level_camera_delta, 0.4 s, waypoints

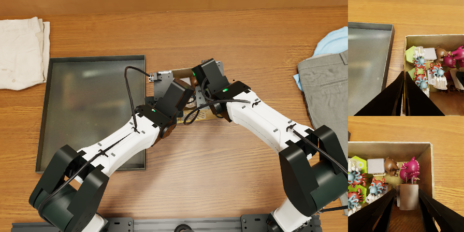R 105 819 368, -1 88 48, 99 -4 9, 46. L -37 808 351, -5 76 65, 100 0 8, 5. Camera 898, -1 94 34, 100 1 0

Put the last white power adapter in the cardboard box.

R506457498499501498501 L499479502501500501529
